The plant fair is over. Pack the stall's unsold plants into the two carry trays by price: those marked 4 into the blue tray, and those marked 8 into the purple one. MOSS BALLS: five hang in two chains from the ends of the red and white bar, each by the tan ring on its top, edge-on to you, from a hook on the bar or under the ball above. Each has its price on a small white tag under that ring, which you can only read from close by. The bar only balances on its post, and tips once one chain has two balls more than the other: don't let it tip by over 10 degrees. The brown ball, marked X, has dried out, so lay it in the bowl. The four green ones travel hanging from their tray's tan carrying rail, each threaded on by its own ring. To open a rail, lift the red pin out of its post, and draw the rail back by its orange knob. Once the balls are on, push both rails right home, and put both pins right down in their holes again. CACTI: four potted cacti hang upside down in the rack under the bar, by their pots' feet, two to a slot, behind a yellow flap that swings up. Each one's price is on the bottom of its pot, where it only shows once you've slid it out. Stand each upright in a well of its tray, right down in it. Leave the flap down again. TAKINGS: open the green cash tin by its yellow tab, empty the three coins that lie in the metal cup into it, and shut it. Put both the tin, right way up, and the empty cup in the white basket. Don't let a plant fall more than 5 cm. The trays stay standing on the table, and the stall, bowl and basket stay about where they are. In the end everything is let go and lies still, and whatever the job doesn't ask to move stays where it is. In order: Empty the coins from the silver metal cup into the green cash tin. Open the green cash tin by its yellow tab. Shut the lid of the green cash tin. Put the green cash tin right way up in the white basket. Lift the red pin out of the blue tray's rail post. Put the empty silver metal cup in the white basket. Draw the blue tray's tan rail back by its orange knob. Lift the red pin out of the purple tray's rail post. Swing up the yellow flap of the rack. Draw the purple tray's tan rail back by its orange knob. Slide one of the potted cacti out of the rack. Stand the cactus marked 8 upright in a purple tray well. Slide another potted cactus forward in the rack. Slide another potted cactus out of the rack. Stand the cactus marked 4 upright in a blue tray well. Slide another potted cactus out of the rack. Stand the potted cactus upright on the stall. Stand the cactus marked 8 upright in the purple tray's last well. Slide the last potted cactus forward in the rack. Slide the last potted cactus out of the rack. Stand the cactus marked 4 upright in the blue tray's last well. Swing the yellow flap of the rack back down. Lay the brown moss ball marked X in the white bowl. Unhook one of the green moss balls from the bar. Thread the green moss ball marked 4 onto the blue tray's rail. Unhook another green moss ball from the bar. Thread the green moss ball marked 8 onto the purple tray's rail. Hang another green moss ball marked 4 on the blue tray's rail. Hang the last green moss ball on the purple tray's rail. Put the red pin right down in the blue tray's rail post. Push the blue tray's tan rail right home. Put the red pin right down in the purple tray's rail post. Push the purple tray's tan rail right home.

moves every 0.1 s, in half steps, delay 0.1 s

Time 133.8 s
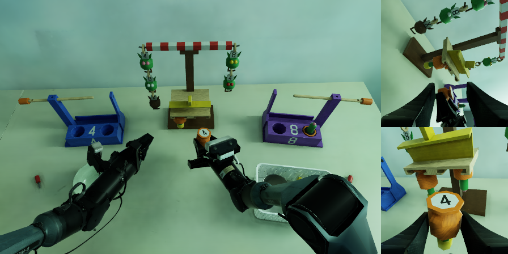C555 R507660354457524587590522538042 L470640339545523586535407507044

R503444496491518548490 L576504507488494456500
R501446497491518548490 L576504507488492456500
R501446497493518547490 L575504505488490456500
R499448498495518546490 L571504505489490458500
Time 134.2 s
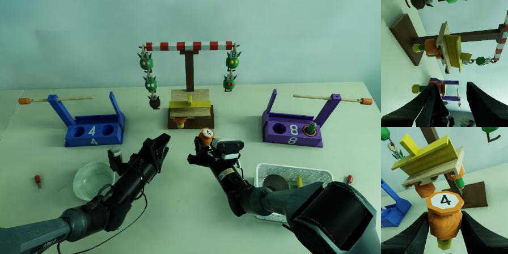C555 R508657352462524589586546524042 L483641339548519586513402514044

R498452501498514535490 L550502505493492470500
R498452501498514535490 L528502506497494481500
R497450499498514539490 L512500505500496491500
R498448501498516547490 L507500505
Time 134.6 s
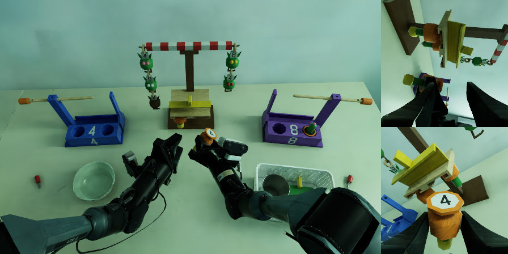C555 R508655350466525591578562512042 L490641339547515587497402518044

R498448501497518549490 L506500503
R496446502497518549490 L506502503
R496446505497518549490 L506502503
R495444507497518549490 L506502503
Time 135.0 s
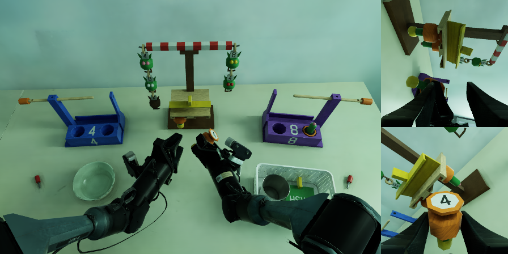C555 R509654348471525592562579499042 L490641339546514587496402518044

R492442511498518551490 L505500502
R490442512500518550490
R490442515500518550490
R488442516500520550490
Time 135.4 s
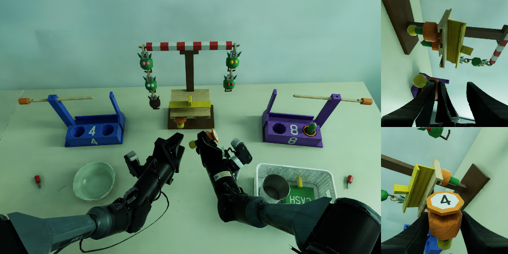C555 R509652348475525593541590486042 L491641340546514588496402518044

R487444518500520552490
R488444520502518551490
R488446520501518549490
R489454517504514537490
